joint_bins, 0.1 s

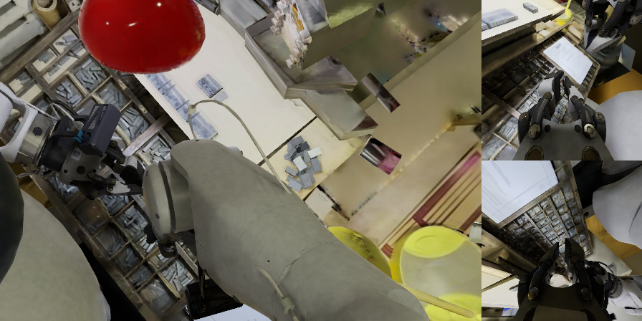R joints -140 80 136 -121 -136 -14 -43, 197 -49 111, -24 2 -97, -86 45 22, 10. L joints 126 -73 -83 -126 71 -45 -19, 205 46 83, 40 -85 -34, -82 -50 28, 1. Camera 231 -146 952, 13 13 -98, 73 -68 0

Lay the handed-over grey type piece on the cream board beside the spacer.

132 131 131 129 113 148 123 20 120 128 135 132 133 122 135 0
